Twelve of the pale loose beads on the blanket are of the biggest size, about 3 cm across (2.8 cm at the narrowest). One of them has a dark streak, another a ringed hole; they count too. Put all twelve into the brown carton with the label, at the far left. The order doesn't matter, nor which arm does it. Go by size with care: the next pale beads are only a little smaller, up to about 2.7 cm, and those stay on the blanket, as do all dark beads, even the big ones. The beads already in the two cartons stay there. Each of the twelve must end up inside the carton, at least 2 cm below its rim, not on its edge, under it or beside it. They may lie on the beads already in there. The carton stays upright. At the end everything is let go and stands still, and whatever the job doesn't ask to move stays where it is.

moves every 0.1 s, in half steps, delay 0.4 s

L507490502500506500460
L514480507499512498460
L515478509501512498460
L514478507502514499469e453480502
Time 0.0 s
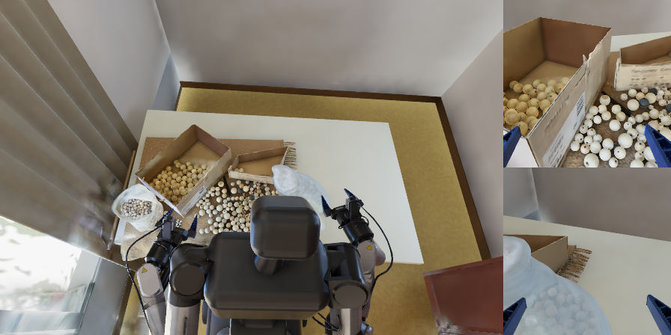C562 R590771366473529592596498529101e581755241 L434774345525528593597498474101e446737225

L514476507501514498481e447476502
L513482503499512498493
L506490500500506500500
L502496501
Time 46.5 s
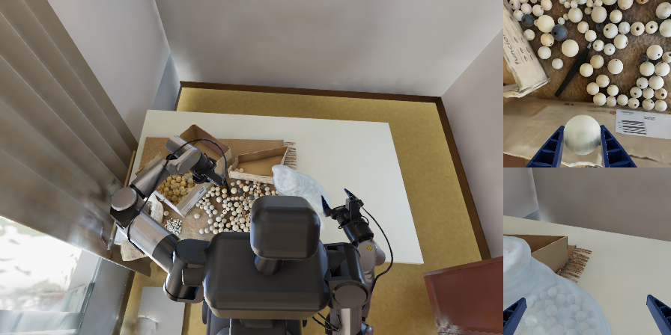C562 R590771366473529592596498529101e581755241 L457776391531595510449525418028e407709328

hold
hold
L498502509499496498500e503506503
L492510533503486495500e508518508
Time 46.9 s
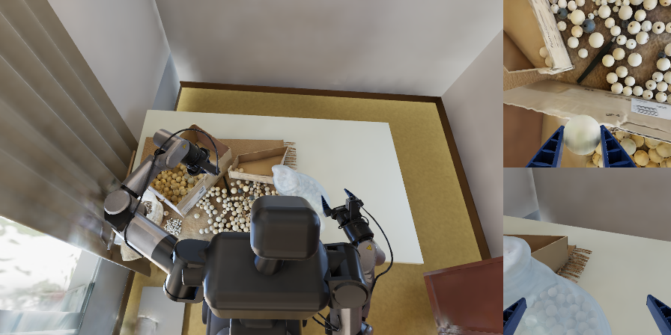C562 R590771366473529592596498529101e581755241 L455771393534593513453528416028e405707327

L484526564504470491500e516534512
L474542583503456487500e525548516
L463560586502448485500e531558517
L450582577498442486500e535566514
L439606558492438486500e540570510
L438622531488440487500e540568504
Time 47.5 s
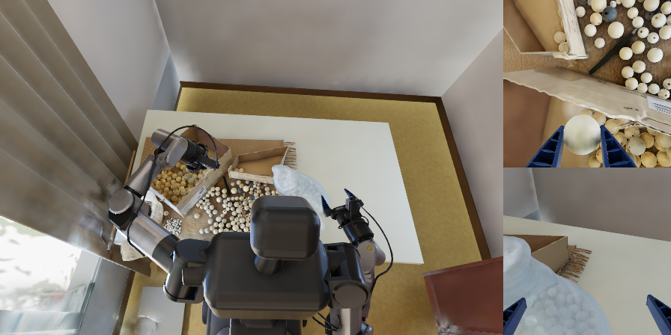C562 R590771366473529592596498529101e581755241 L452776405536591522472533410028e408713328

L441630503485444490500e539562498
L452622484483452492500e534554497
L466600474486464493500e528540495
L482562478491478496500e515524496
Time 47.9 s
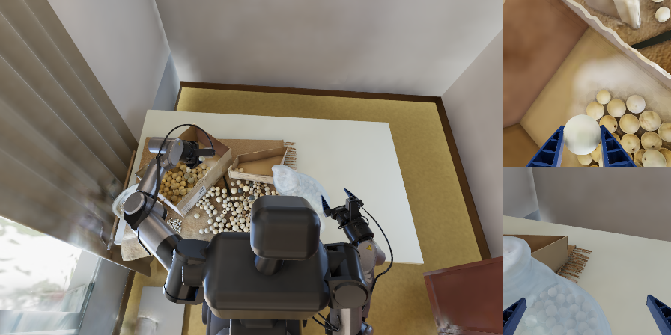C562 R590771366473529592596498529101e581755241 L440796418532589534516530406028e416725331

L493526489496492499500e506510498
L500504500
hold
hold
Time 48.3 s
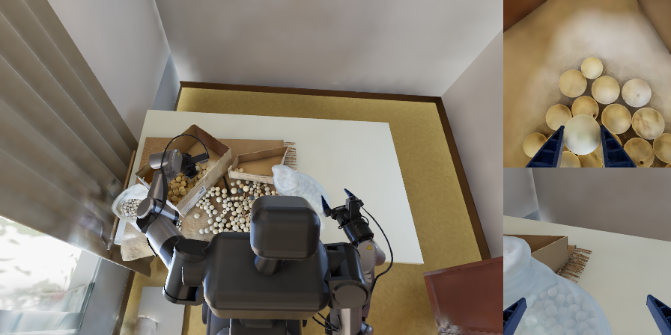C562 R590771366473529592596498529101e581755241 L432816414526591533542520411028e421734330

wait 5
L500492500500500500514
L500486500500500500509
L498490499
L497500497
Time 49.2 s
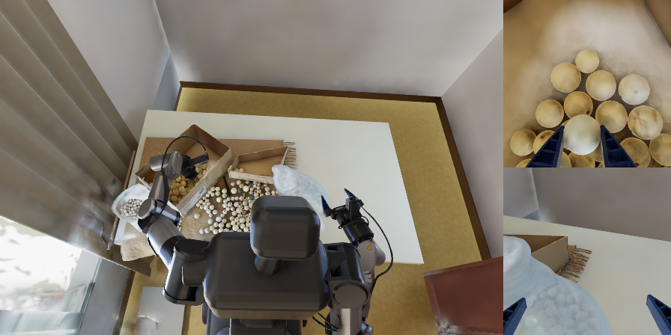C562 R590771366473529592596498529101e581755241 L432817414526591532542519411028e421735330

L497502497
hold
hold
hold
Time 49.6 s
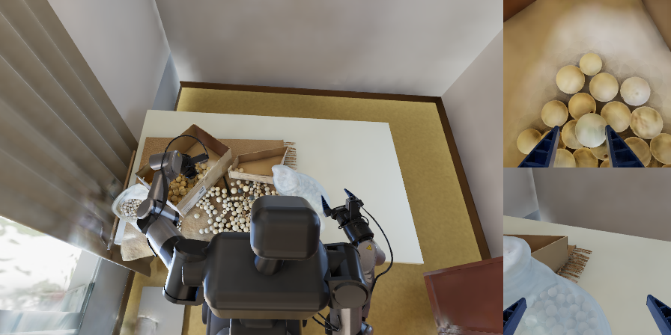C562 R590771366473529592596498529101e581755241 L432815415526591533542520412037e421734330

hold
L503490503502502499500e496498499
L510462516506506500500e487488499
L524430527511514501500e479474499
L539402529515520502500e471460501
L552388517515526502500e464450497
L563388496512530505500e462444496
L567398472508532506500e463440491
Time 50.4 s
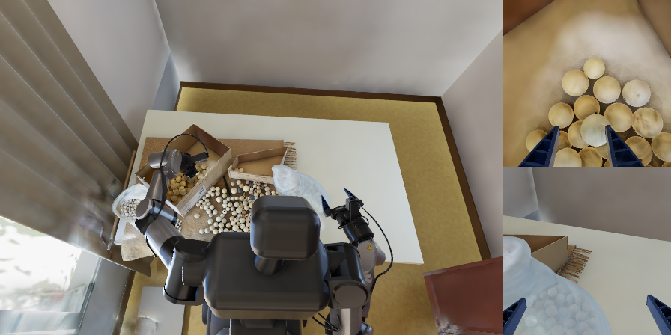C562 R590771366473529592596498529101e581755241 L434808417528589535538523410037e418731330

L567414449503534505500e463438487
L558436429498530507500e467440484
L549456419494526508500e471446483
L539472419492522508500e477454483
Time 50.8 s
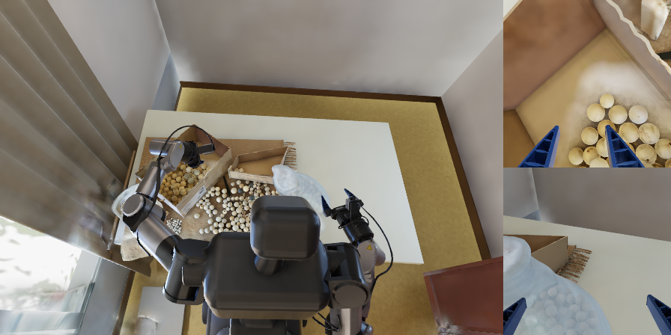C562 R590771366473529592596498529101e581755241 L447784417534587537519532407037e411721328

L526484433493518506500e484466486
L514492457495510503500e489480490
L504498482e495492495
L501500496
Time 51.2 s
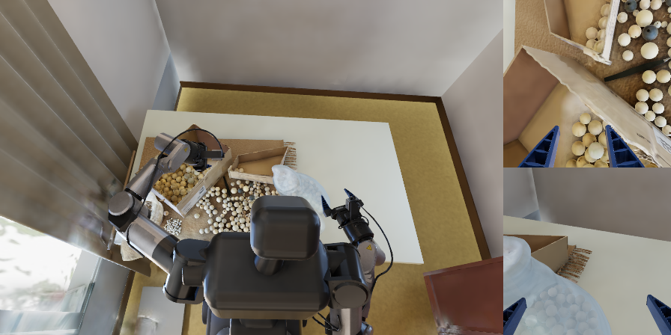C562 R590771366473529592596498529101e581755241 L458774401536589527500529404037e405710326

hold
hold
hold
L505516497499500502500e503504505
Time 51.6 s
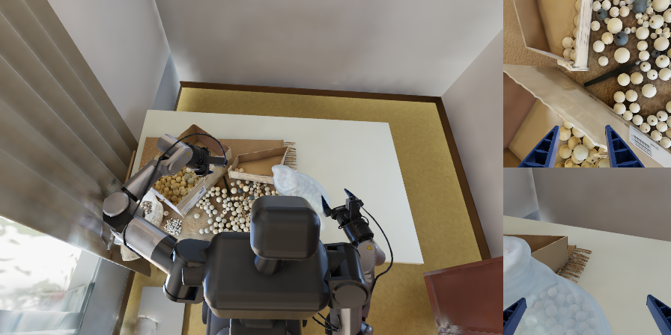C562 R590771366473529592596498529101e581755241 L459773396536590523495527404037e404707325

L522554496493496506500e520520520
L544600493489494511500e541538539
L560632484486494518500e559548553
L568642476490498523500e574550555
L571632473495502526500e582546553
L563612473501506527500e580538545
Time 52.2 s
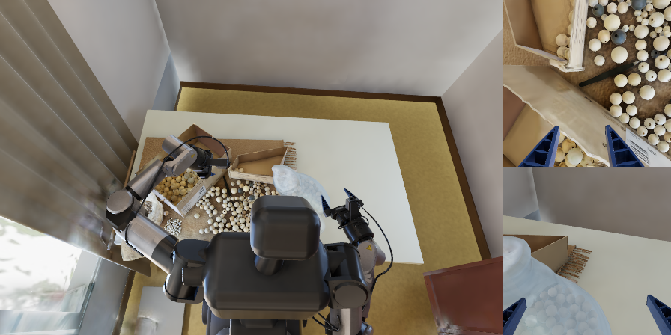C562 R590771366473529592596498529101e581755241 L463784396530593520497522403037e409711329

L551582480506508521500e568528532
L532548487503508512500e542516518
L512518497501504504500e519506508
L503504503
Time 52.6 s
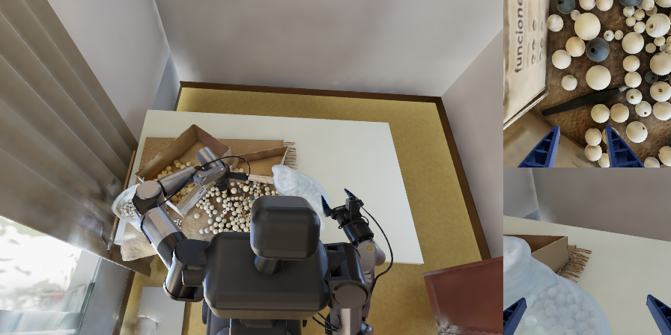C562 R590771366473529592596498529101e581755241 L476811391512598517495518402037e422719338

hold
hold
hold
hold
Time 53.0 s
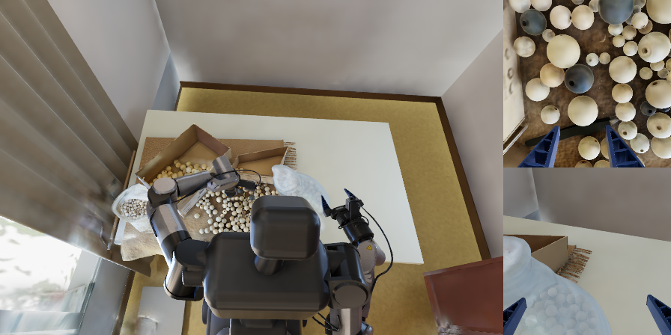C562 R590771366473529592596498529101e581755241 L480817389508598518491518402037e429722341

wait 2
L501506502
L499512502
L498516501
L499516498
L500514500
L500514500
L498514499
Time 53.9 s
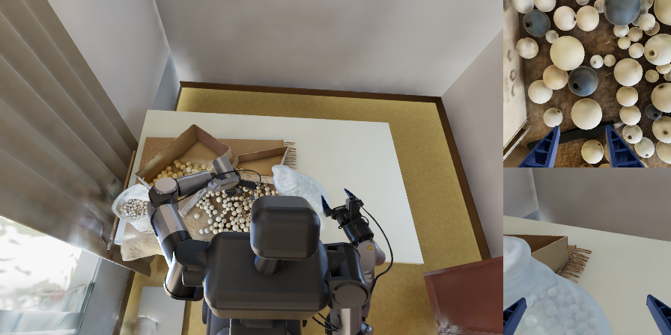C562 R590771366473529592596498529101e581755241 L480818390508598518491519402037e429723341

L499512498
L500510500
L500510500
L498510499
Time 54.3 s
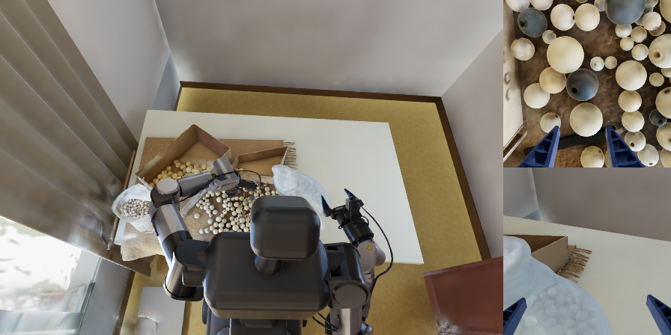C562 R590771366473529592596498529101e581755241 L480821390508598518491519402037e430724341

L499510498
L499510498
L499510498
L498510499
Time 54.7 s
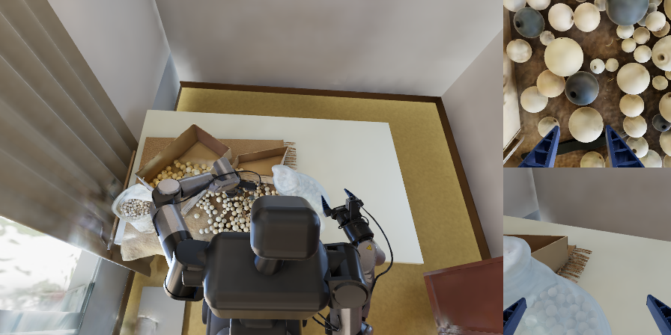C562 R590771366473529592596498529101e581755241 L480823391508598518491519402037e431725341

L499508498
L499508498
L499510498
L499508498
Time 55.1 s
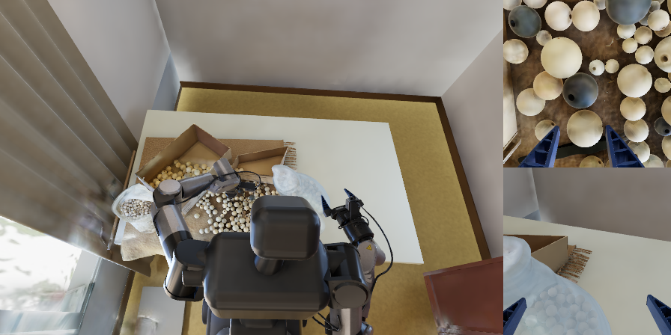C562 R590771366473529592596498529101e581755241 L480824391508598518491519402037e432726341

L499504498
hold
hold
L499502498500500500485
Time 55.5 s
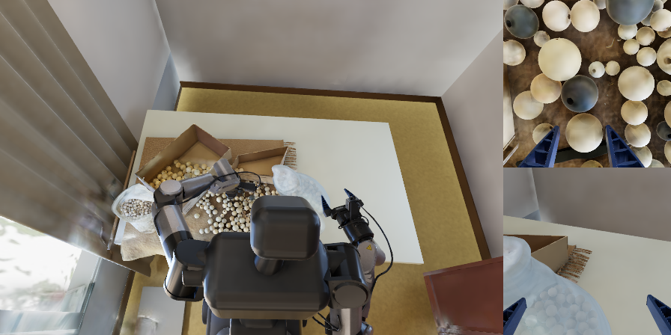C562 R590771366473529592596498529101e581755241 L480825391508598518491519402037e432727341

L499502498500500500485
L499500498500500500492
L500500500500500500495
L500500500500500500495
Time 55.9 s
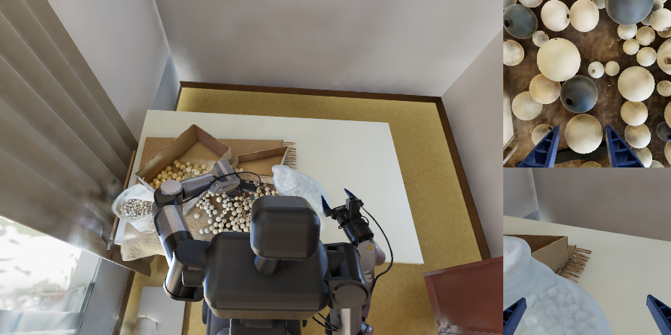C562 R590771366473529592596498529101e581755241 L480826391508598518491519402031e432727341

L498500501500500500495
L499488498500500500505
L499476496
L499468496
L499468498
L502480499
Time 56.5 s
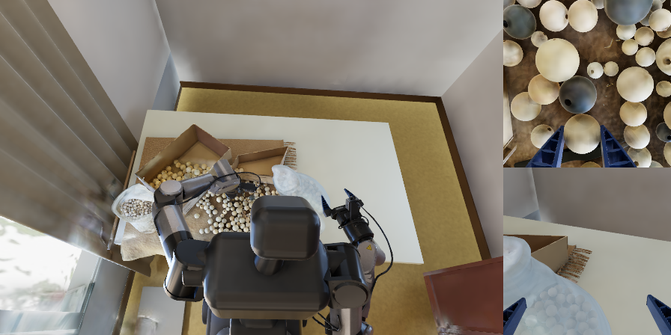C562 R590771366473529592596498529101e581755241 L480825390508598518491519402028e432727341

L503492503
L501496502
L501496502
L501496502
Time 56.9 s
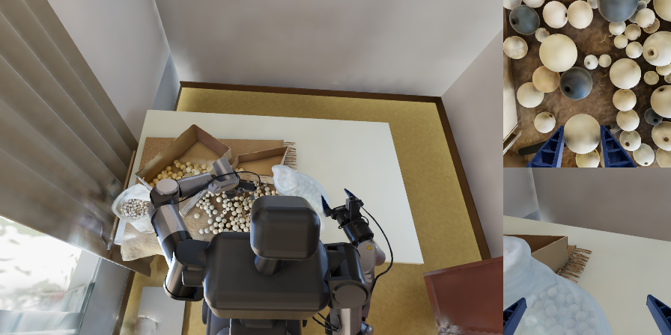C562 R590771366473529592596498529101e581755241 L480820389508598518491519402028e430724341

L502496501
hold
hold
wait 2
L495486505499496498500e494494500
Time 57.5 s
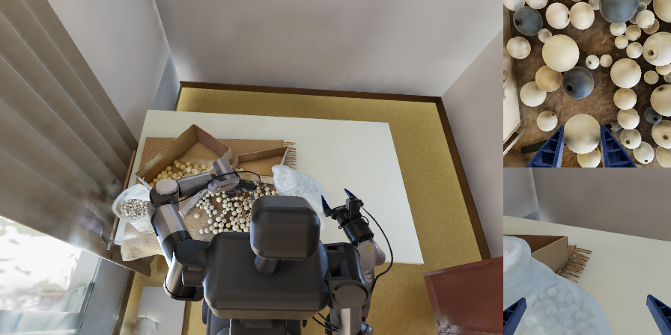C562 R590771366473529592596498529101e581755241 L480820389508598518491519402028e429724341

L480450518500484494500e474480495
L459402534503472489500e449460487
L443358542507466486500e431442475
L434332538510466485500e425432466
L431322529512470484500e427428457
L436334515513476488500e438432454
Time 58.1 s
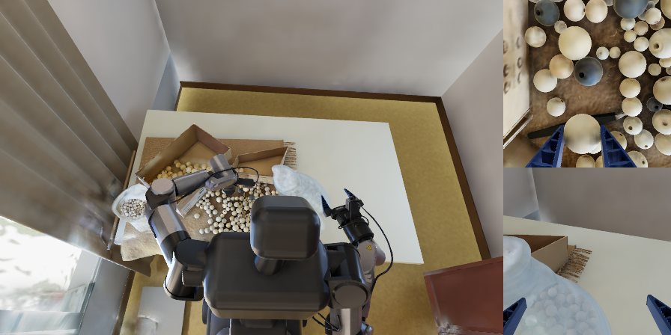C562 R590771366473529592596498529101e581755241 L476810392510598519503519402028e424719339

L447364504513482494500e454446460
L467416498508490498500e473466474
L487468499e489486489
L498494499
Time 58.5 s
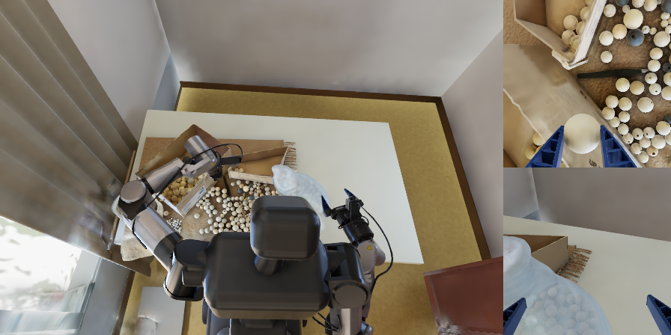C562 R590771366473529592596498529101e581755241 L462775398515595529527525407028e411707332

hold
hold
hold
L492510510501494498500e500506500
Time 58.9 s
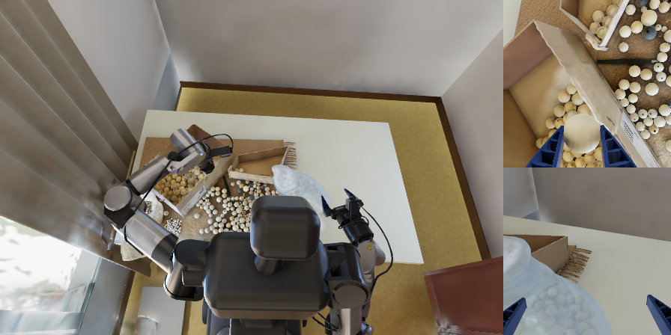C562 R590771366473529592596498529101e581755241 L458764397514593533531527409028e406701328

L472534534503480495500e502522499
L439572559503462495500e504542501
L406606568505448497500e506558500
L373636558504442499500e507570494
L351656533501442504500e509576487
L344658504501444510500e510576483
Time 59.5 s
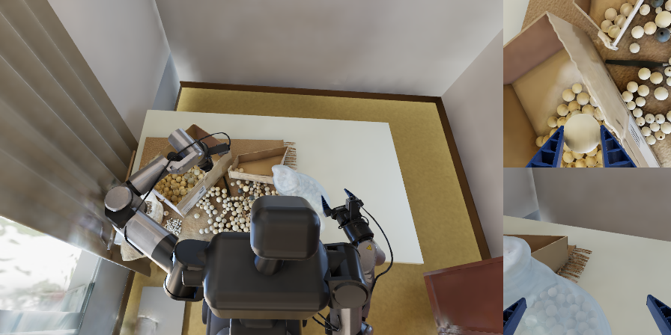C562 R590771366473529592596498529101e581755241 L452770405512592537545529415028e407706328

L358644478499454513500e509568479
L385616464499466511500e507552480
L428574471500480506500e504532484
L471532485499494502500e502514493
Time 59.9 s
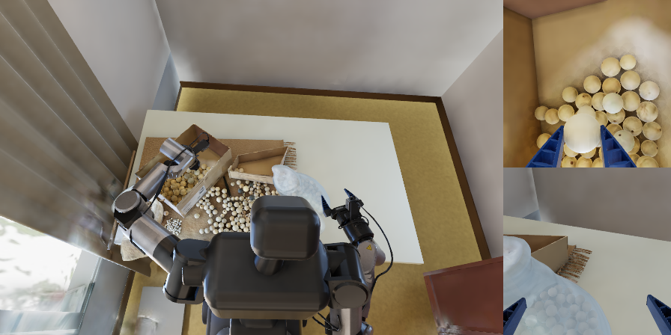C562 R590771366473529592596498529101e581755241 L423799414492590542574534442028e408719327

L495508497
hold
hold
hold
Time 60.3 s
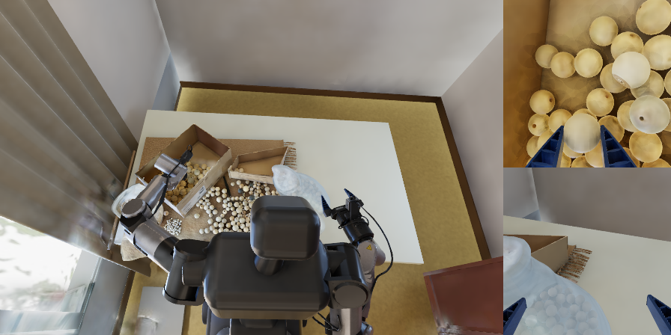C562 R590771366473529592596498529101e581755241 L407815409480590540581538455028e409727324

hold
L500494500500500500514
L500486500500500500509
L500488500
L500496500
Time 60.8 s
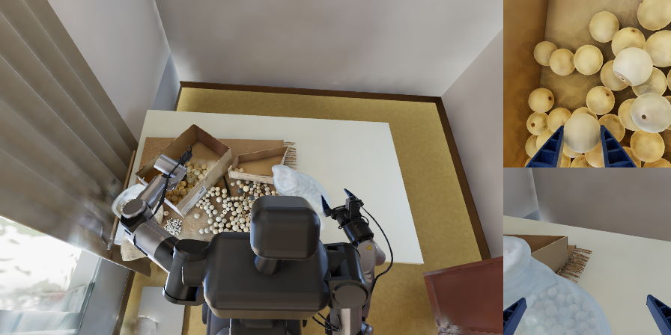C562 R590771366473529592596498529101e581755241 L407815409481590539581538455028e409727324

hold
hold
hold
L506494498499498498500e498496499
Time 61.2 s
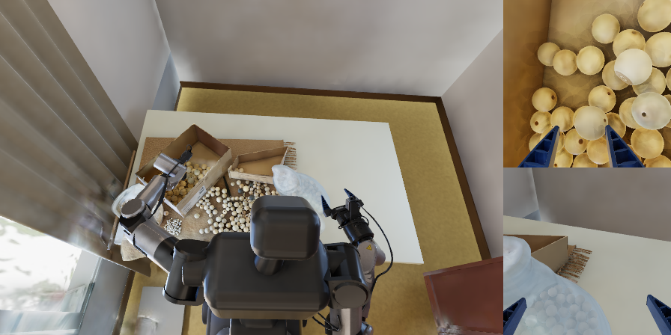C562 R590771366473529592596498529101e581755241 L407813409481590540581537455037e409726324

L521476492499492490500e491486496
L542450487499486480500e479472491
L560424478497482474500e474460488
L573408462494482470500e469452483
L581398446490484472500e468446480
L580398425485486475500e472442479
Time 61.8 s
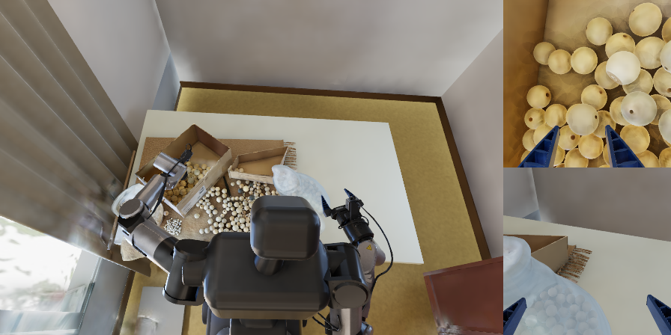C562 R590771366473529592596498529101e581755241 L412808407485592537586530459037e407723322

L574402412485490481500e473442476
L560412408482494488500e477446475
L544430410484496494500e484454479
L528448426487498497500e487464483
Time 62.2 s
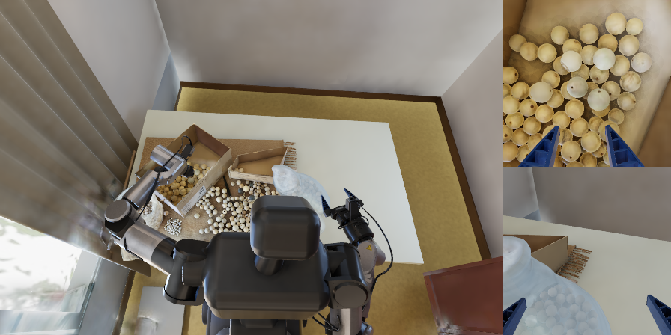C562 R590771366473529592596498529101e581755241 L429789395501596528595508471037e401713319

L514470453492500500500e493478489
L504488482e497492497
L501496498
hold
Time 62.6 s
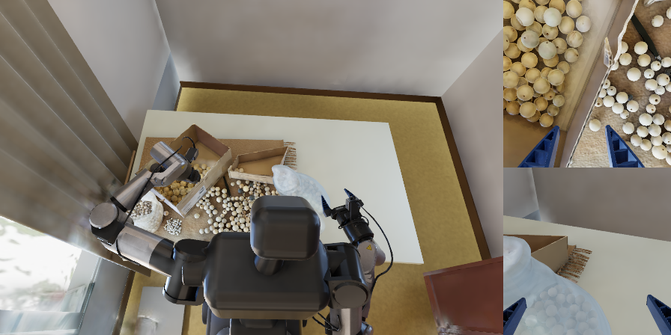C562 R590771366473529592596498529101e581755241 L439774377506598517597498475037e397704315

hold
hold
L505520488496500501500e503510503
L522570459489500505500e509536510
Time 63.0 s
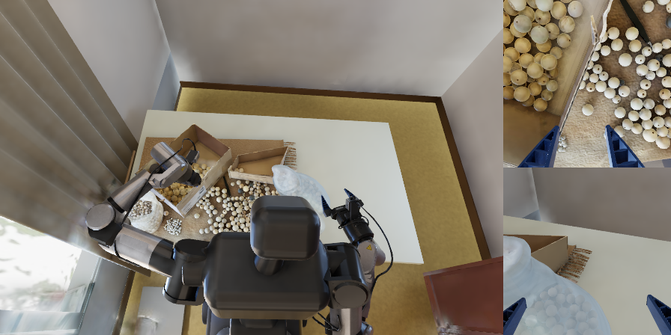C562 R590771366473529592596498529101e581755241 L439772375506599516597499475037e397704314

L546628415478502510500e517570518
L573660375473506509500e527594518
L597658348475510507500e536606511
L611636334480512501500e542610501
L615602341484514496500e544600493
L599566366488512493500e539578490
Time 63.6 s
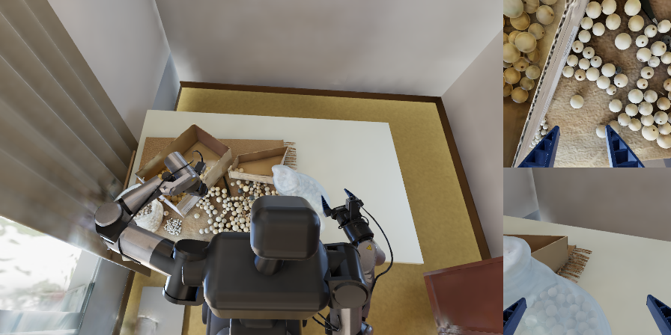C562 R590771366473529592596498529101e581755241 L448794361500600505597501475037e400715316

L564534415494506491500e525546491
L526512464e509516494
L504502491
hold
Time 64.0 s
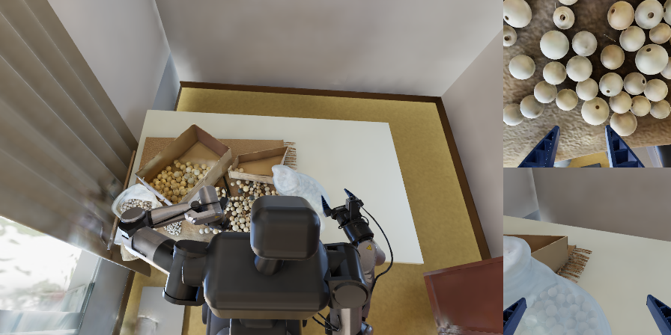C562 R590771366473529592596498529101e581755241 L470816331501600494595497468037e407732317

hold
hold
hold
L502508499
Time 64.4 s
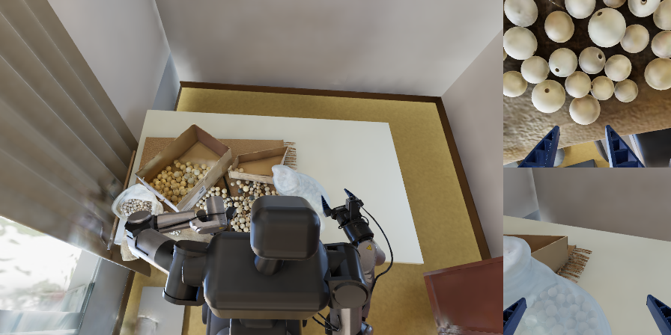C562 R590771366473529592596498529101e581755241 L473817326503600493594495467037e409737315

L502514499
L501516498
L501516498498498501500
L501514498e504498509
L499512498e503494510
L498510501
L499510502
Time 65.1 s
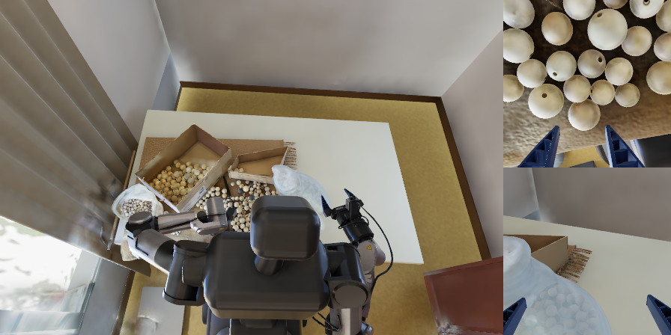C562 R590771366473529592596498529101e581755241 L473820326503600493595495468037e410737315

L501508502500498500500
L502508499
L501510498
L501510498
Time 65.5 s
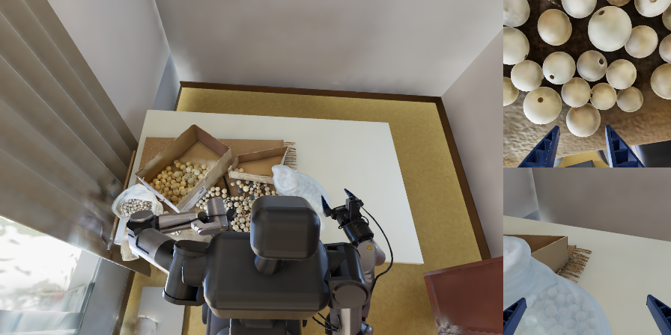C562 R590771366473529592596498529101e581755241 L473822326503600493595495468037e410737316

L499508498
L500508500
L500510500501498502500
L501510498
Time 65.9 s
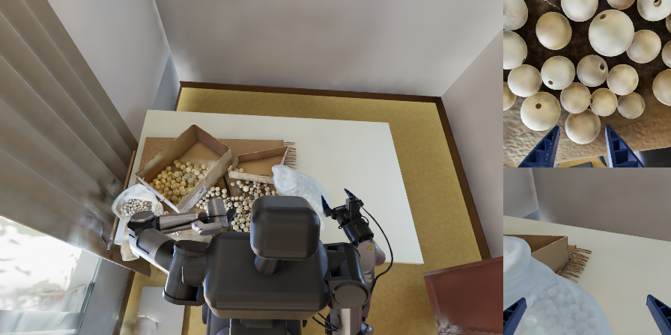C562 R590771366473529592596498529101e581755241 L473824326503600493595495469037e411738316

L501508496
L499508498
L499506498
L499502498
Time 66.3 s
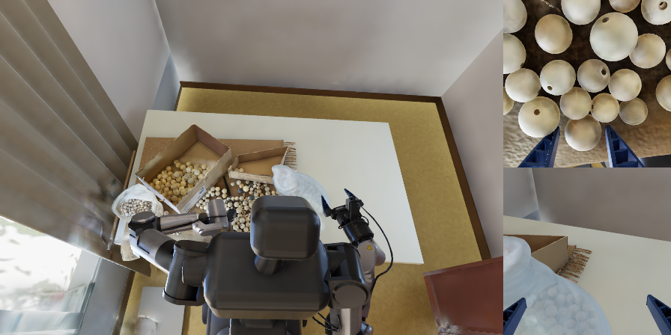C562 R590771366473529592596498529101e581755241 L474825326503600493595495470037e411739316

hold
hold
L500500500499500498485
L500500500499500498485
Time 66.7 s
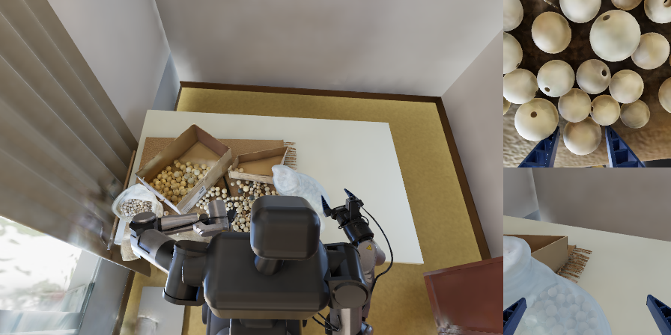C562 R590771366473529592596498529101e581755241 L474826326502600493595496470037e411739315

L498500501500500500492
L500500500500500500494
L500500500500500500495
L500500500500500500495
L499488502500500500504
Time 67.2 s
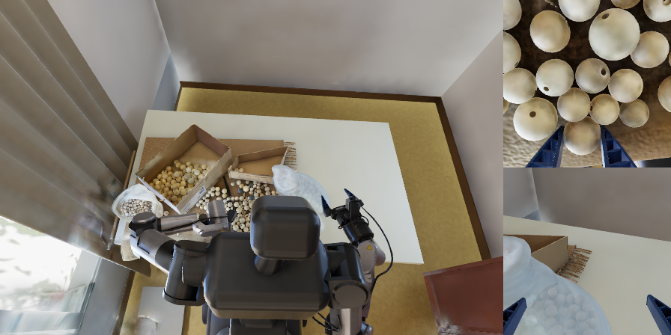C562 R590771366473529592596498529101e581755241 L474826326503600493595495470028e411739315

L499476502
L499470504
L501470504
L501482502
L501494502
hold
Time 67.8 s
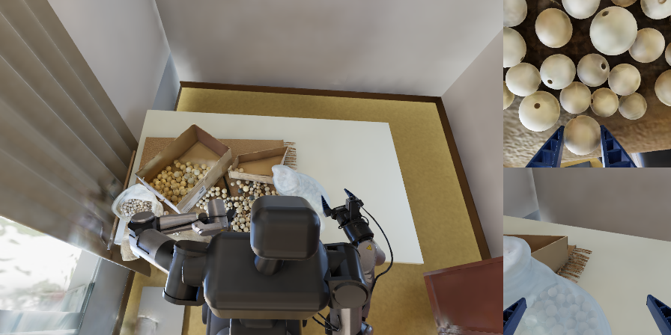C562 R590771366473529592596498529101e581755241 L473822326503600493595495470028e410738316

hold
hold
L488492518501500502500e495490503
L452472560505498505500e479464508
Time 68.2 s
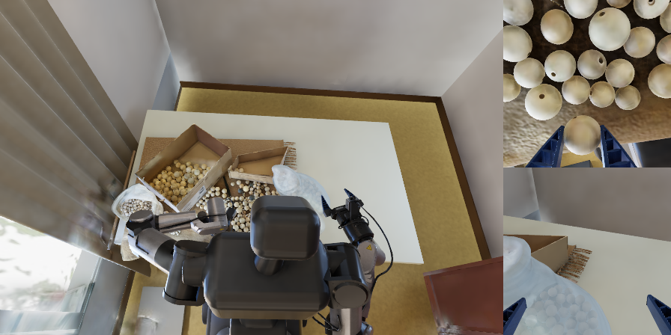C562 R590771366473529592596498529101e581755241 L473820326503600493595495470028e409735316

L409440617512496507500e461428508
L384400657519496508500e452398506
L382360672526496504500e454380498
L392328665531498500500e459376486
L413318639532500498500e469386475
L440336603528502495500e480408472
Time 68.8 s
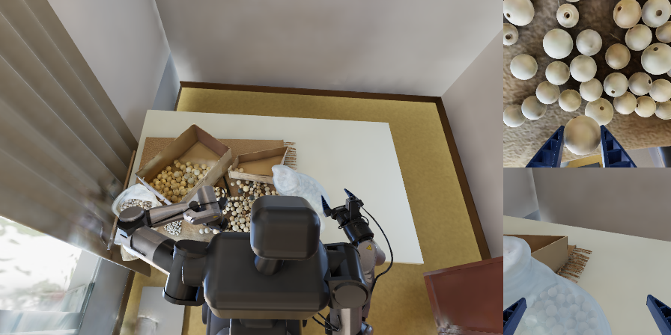C562 R590771366473529592596498529101e581755241 L457809345499600498595501470028e403723316

L466392561520502497500e489442480
L488456526510500497500e496478491
L499492504
hold
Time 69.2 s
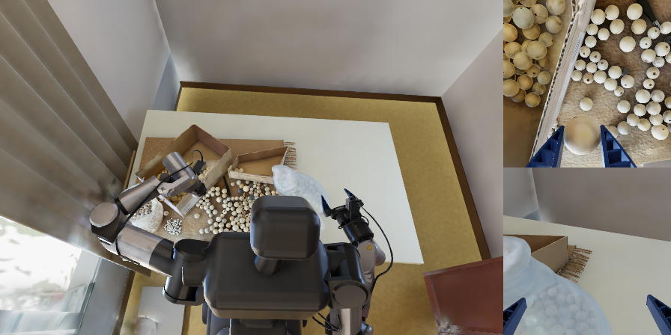C562 R590771366473529592596498529101e581755241 L439774373501598518595505469028e397703314

hold
hold
L497508513e501508504
L488530542508502498500e505524511
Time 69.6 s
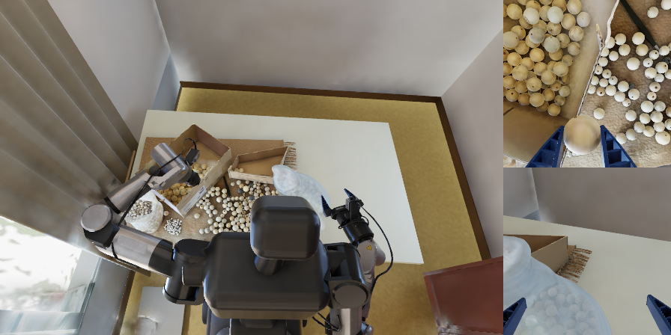C562 R590771366473529592596498529101e581755241 L438768376502597522595505470028e396698312

L477560576514506498500e508546516
L458592592516508504500e516566523
L442620592515510509500e523580523
L428638573510512516500e527586518
L420646548508514521500e530584513
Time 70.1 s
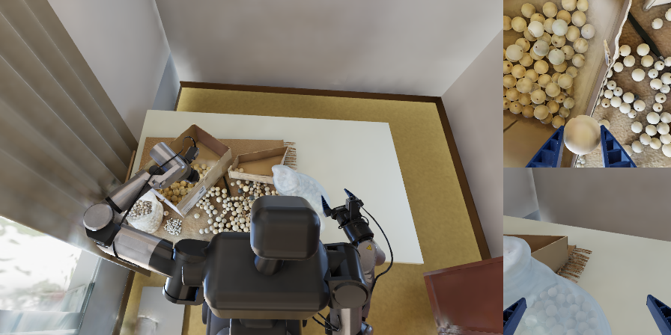C562 R590771366473529592596498529101e581755241 L435774385503596529594507467028e397703314

L430636525504516522500e528574505
L443612503499514521500e525558502
L468570496499510513500e516536500
L488530495499504504500e506514498
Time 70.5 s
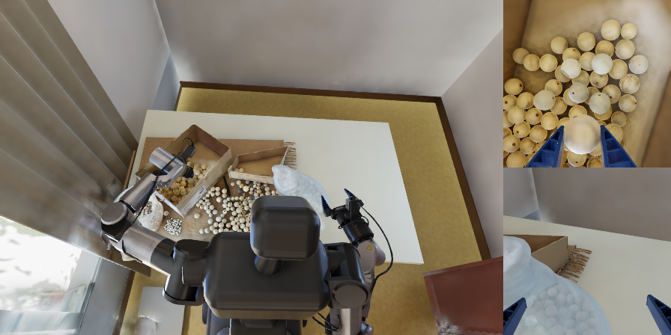C562 R590771366473529592596498529101e581755241 L421799403496592539589521459028e401718317

L498506499
hold
hold
hold
